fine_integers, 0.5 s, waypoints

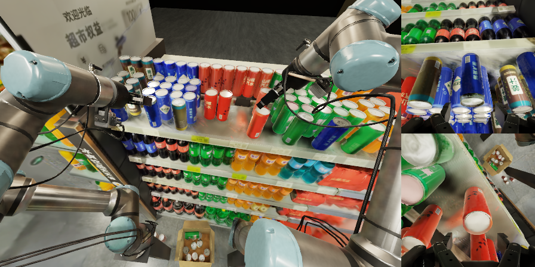R 392 -198 173, 28 32 -91, -75 67 0, 74. L 350 250 175, 73 -12 -67, 16 99 0, 72. Camera -79 5 502, 67 4 -75, 8 -100 2
39229,-19773,17303,-11176,24962,2496,7355,35022,25008,17501,1890,22976,-777,7220

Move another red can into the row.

37680,-20812,16949,-11452,24800,2514,7340,35019,25016,17488,1891,22967,-779,7260
